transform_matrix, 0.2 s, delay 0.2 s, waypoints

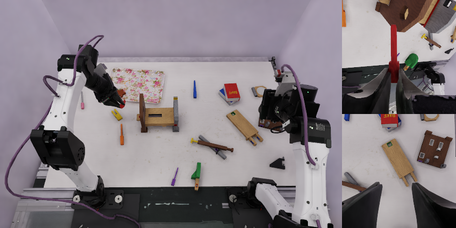R 245 -318 291, 80 1 -60, 1 -100 0, 42. L 303 212 242, 21 -39 -90, 40 -81 44, 13. Camera -189 24 952, 53 -1 -85, 0 -100 0
right matrix: 0.596 0.012 0.803 0.245 0.007 -1.000 0.010 -0.318 0.803 0.000 -0.596 0.291; gripper: 0.042
left matrix: 0.894 0.395 0.212 0.303 0.448 -0.806 -0.387 0.212 0.018 0.441 -0.897 0.242; gripper: 0.013

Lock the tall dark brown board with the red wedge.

right matrix: 0.595 0.006 0.804 0.245 0.001 -1.000 0.007 -0.318 0.804 -0.003 -0.595 0.291
left matrix: 0.711 0.683 0.167 0.325 0.654 -0.556 -0.514 0.235 -0.258 0.474 -0.842 0.234; gripper: 0.000
